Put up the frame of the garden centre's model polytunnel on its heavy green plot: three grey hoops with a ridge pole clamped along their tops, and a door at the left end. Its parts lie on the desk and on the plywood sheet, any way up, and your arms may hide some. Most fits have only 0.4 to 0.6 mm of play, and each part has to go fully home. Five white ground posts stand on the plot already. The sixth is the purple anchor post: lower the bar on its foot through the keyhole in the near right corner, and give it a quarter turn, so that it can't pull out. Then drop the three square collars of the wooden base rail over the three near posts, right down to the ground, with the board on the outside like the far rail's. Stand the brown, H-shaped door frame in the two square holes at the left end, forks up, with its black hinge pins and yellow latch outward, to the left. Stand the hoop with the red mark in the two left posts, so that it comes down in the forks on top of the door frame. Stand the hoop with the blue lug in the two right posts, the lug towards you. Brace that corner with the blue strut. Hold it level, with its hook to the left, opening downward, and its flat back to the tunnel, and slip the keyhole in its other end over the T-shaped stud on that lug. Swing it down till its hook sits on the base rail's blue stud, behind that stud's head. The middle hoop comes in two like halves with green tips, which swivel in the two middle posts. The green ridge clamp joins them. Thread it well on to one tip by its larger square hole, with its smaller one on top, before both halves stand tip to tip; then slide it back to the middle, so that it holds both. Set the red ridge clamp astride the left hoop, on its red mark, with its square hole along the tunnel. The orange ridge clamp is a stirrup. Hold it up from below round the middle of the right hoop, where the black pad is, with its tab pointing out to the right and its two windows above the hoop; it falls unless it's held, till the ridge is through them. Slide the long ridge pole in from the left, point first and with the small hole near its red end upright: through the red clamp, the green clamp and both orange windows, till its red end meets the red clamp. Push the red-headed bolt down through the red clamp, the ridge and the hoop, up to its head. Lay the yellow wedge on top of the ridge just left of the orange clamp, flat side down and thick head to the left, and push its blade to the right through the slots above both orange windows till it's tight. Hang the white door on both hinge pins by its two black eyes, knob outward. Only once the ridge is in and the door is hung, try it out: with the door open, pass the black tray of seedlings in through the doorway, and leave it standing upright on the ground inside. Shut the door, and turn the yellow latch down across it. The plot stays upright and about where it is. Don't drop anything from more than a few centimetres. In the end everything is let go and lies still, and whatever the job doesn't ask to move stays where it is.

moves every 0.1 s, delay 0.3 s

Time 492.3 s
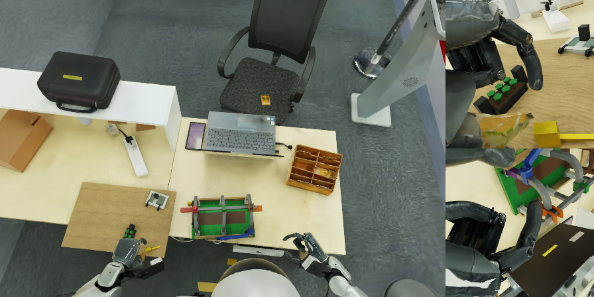C563 R556770295405531509497461592036e630757219 L423812300517597517507516402027e374741229

L500507497
L500506498
L499505500
L500502501
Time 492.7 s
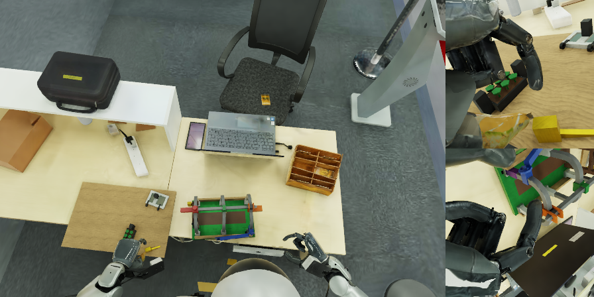C563 R556770295405531509497461592036e630757219 L423814300518597517509516402027e376744227

hold
hold
hold
L501501501
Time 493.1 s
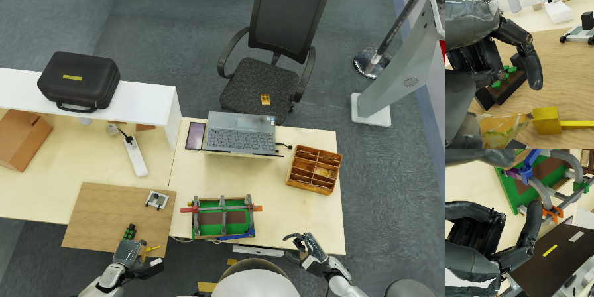C563 R556770295405531509497461592036e630757219 L422816300518597517509515402027e377745226

L501504500
L501505500500499500500
L501505501
L501504501
L501504501e507507494
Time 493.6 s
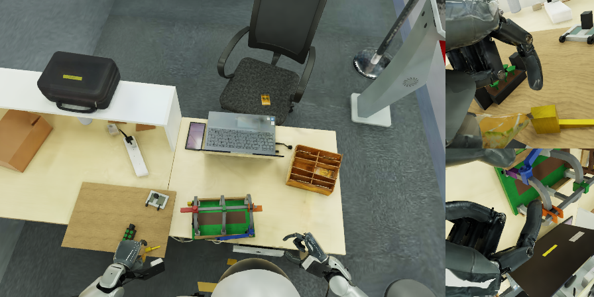C563 R556770295405531509497461592036e630757219 L423817300518597517509515402027e378746226

L501504501e508507493
L502507498
L501507498
L501504499
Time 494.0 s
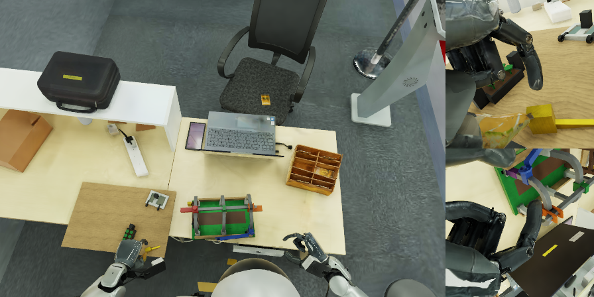C563 R556770295405531509497461592036e630757219 L423819301517597518510516402027e380748225

L501503501
L501504501
L501505501
L501504501e507506496
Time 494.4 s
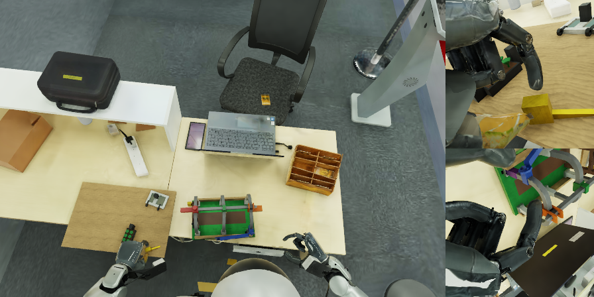C563 R556770295405531509497461592036e630757219 L424821300517597517510515402027e381750224

L501503501e507506495
L501505499
L501505499
L500504500
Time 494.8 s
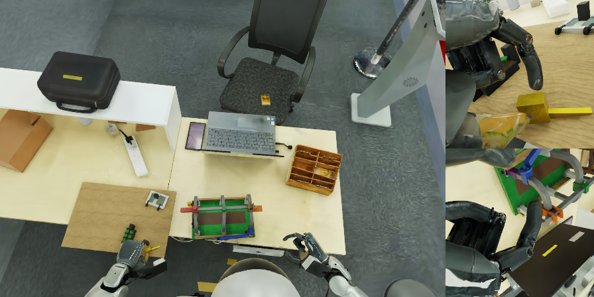C563 R556770295405531509497461592036e630757219 L424822301517597518510516402027e383752224

L501504501
L501503501
hold
hold
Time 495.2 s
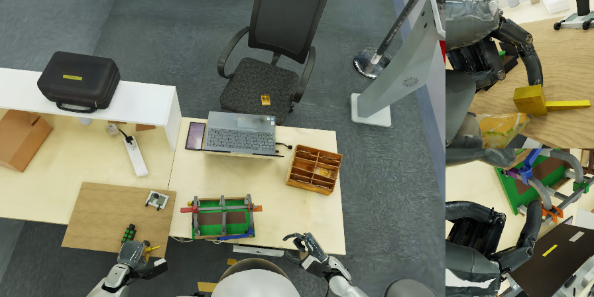C563 R556770295405531509497461592036e630757219 L424824301517597517510515402027e384753223

hold
hold
L500500500501500500470
L500500500501500500470
L500501500500500500491
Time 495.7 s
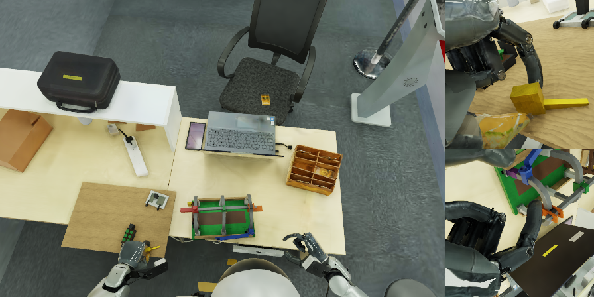C563 R556770295405531509497461592036e630757219 L424825301517597517510515402027e385753224

L500501500499500500491
L500500500500500500491
hold
hold
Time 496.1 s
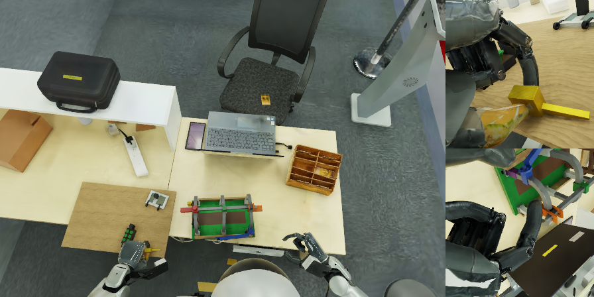C563 R556770295405531509497461592036e630757219 L424825301517597518510516402013e384753223

hold
hold
L499478499
L499456499499500500491
L497469498
L498492497
L498501498
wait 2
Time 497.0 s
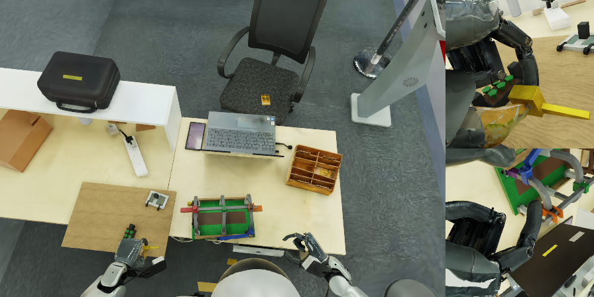C563 R556770295405531509497461592036e630757219 L425813301518597518510516402013e379747223

L501501515498502500491
L502502530496504500491
L502498541497505500491
L502496527
L502496528499502500491
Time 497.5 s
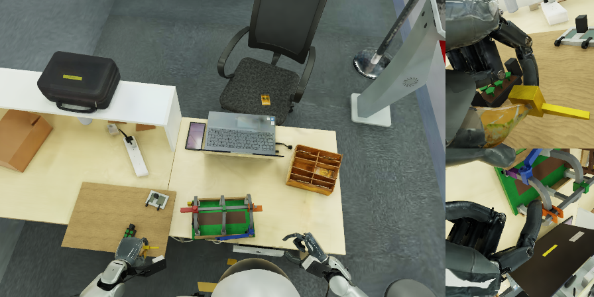C563 R556770295405531509497461592036e630757219 L425815304518597513508512401013e379748225

L503501530497504500491
L503497536499504499491
L503496528499503499491
L503502520
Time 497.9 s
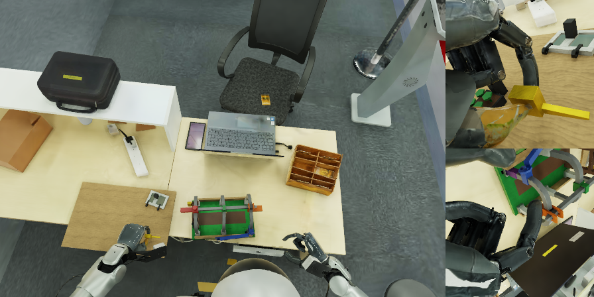C563 R556770295405531509497461592036e630757219 L425815315518598508502507400013e381751234

L502508514499501500491
L502509511
L502505510500501500491
L502504508
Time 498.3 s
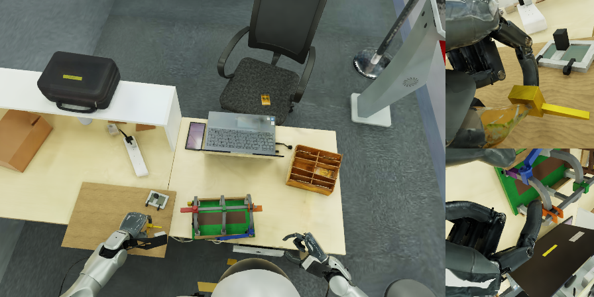C563 R556770295405531509497461592036e630757219 L426817324519598505498505400012e384754242

L502504507
L502504506499501500491
L502503505
L501503505
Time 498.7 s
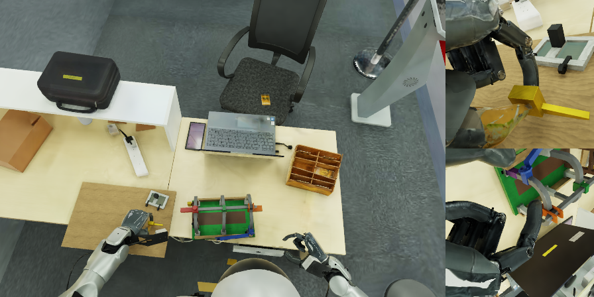C563 R556770295405531509497461592036e630757219 L426819327519598504497504400012e386756246

L501503505
L501501504
L501499503
hold
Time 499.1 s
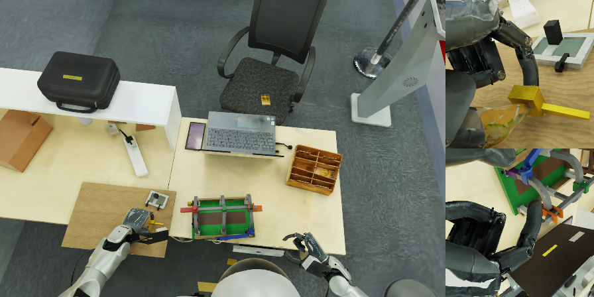C563 R556770295405531509497461592036e630757219 L426821329519598502497503400012e387757248

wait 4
L500503500
L500505500
L501504499499500499491
L501504500
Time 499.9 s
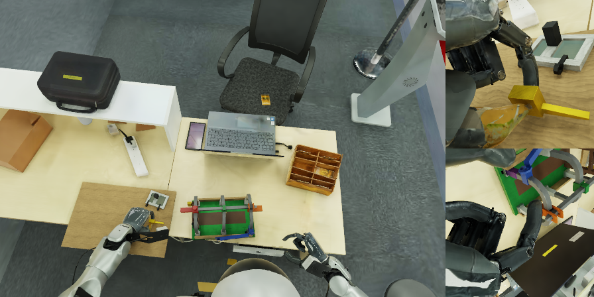C563 R556770295405531509497461592036e630757219 L426822330519598503496503400012e388757248

L500505500
L500504500
L500504500
L500505500
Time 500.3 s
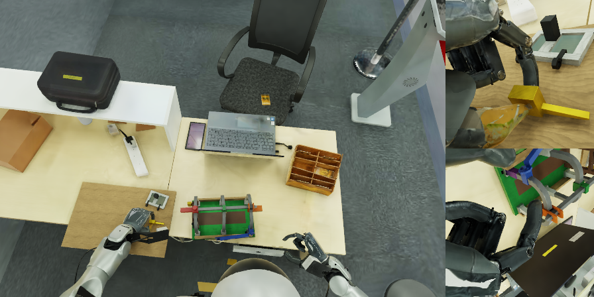C563 R556770295405531509497461592036e630757219 L426823329519598502496503400012e389758249

L501504500
L500500500
L500500500
hold
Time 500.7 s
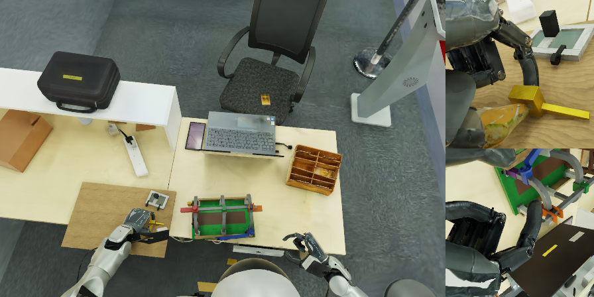C563 R556770295405531509497461592036e630757219 L426825330520598502496503400012e390758249

hold
hold
L499501500500500500521
L499500500500500500521
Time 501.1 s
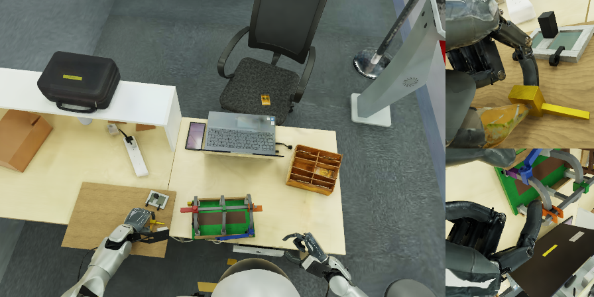C563 R556770295405531509497461592036e630757219 L426825330520598502496503400012e390758249

L500500500500500500513
L500500500500500500505
hold
hold
hold
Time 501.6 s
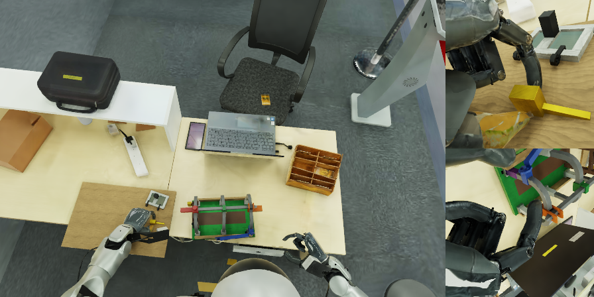C563 R556770295405531509497461592036e630757219 L426825330520598502496503400025e390758249

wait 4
L498487499
L495473499
L492473499501503500500
L492480498501506499500
L494492499500512498500
L495500501501516498500
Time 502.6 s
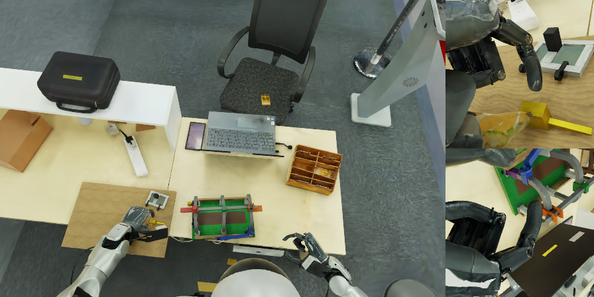C563 R556770295405531509497461592036e630757219 L426818330520598503495504400025e387756249

L496502504502516498500
L497502505502516497500
L499501505501509498500
L500498505
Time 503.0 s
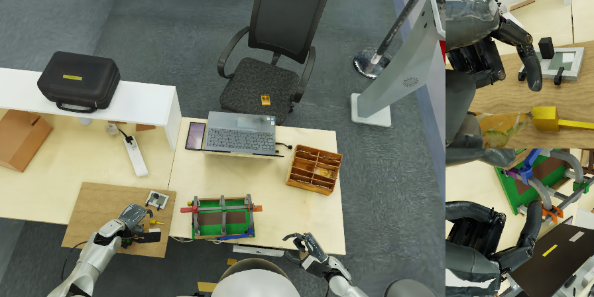C563 R556770295405531509497461592036e630757219 L424816329524597499477505403025e384753251

L501499501
hold
hold
L501502500
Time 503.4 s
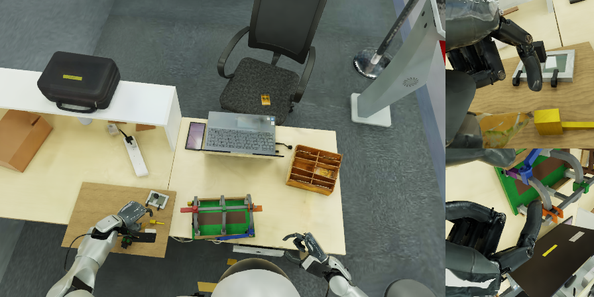C563 R556770295405531509497461592036e630757219 L423816330526597497467506406025e385752256

L502504499
L502505499
L502506499
L502504499
L502503500e499497505
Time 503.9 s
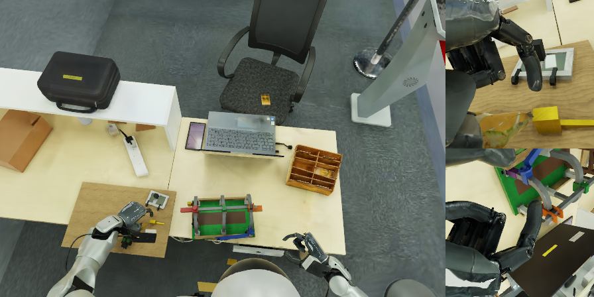C563 R556770295405531509497461592036e630757219 L424817330526597497466506406025e386753256

L501504500e498496505
L498504501
L500504501
L501503500
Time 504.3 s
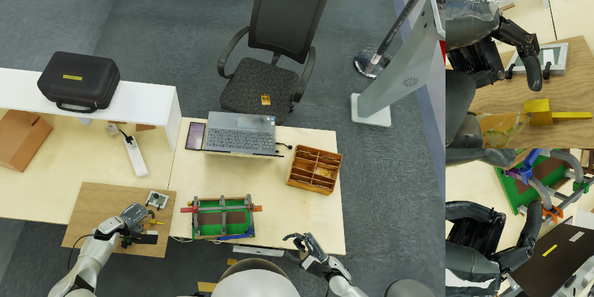C563 R556770295405531509497461592036e630757219 L425819329526596497466506406025e386753256

L502503500
L502505500
L502506500
L502504500e500498505
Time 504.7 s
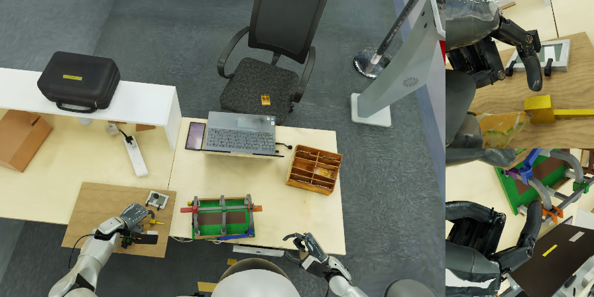C563 R556770295405531509497461592036e630757219 L425821330526597497466506406025e387753257

L502503500e499497505
L499502502
L499502502
L501503501
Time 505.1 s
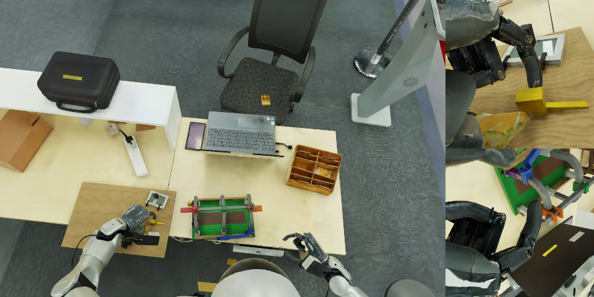C563 R556770295405531509497461592036e630757219 L426823329526596497466506406025e388754258

L502503500
L502504500
L502502500
Le499497503
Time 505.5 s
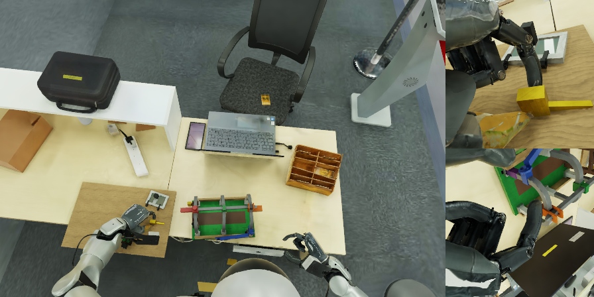C563 R556770295405531509497461592036e630757219 L425824329526597497467506406025e388753259

hold
L498499502
L498499501
hold
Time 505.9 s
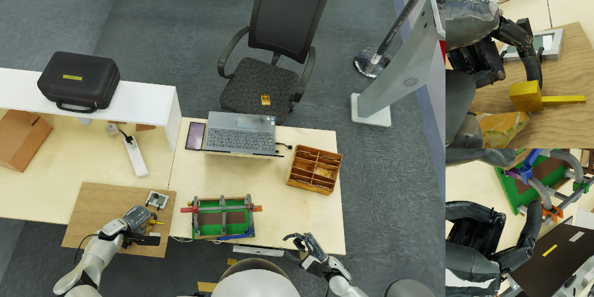C563 R556770295405531509497461592036e630757219 L426825329526596497466506406025e388754260

hold
L500500500500500500472
L500500500500500500472
L500500500500500500491
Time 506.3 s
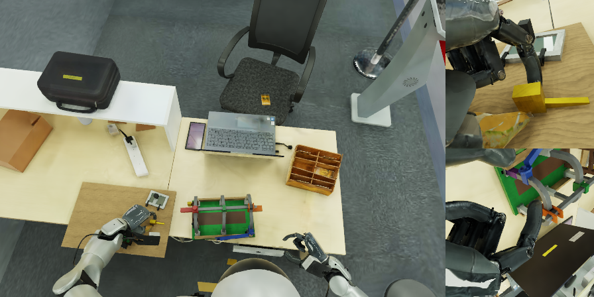C563 R556770295405531509497461592036e630757219 L426825329526597497466506406026e388753260

L500500501500500500491
L500500501500500500491
hold
hold
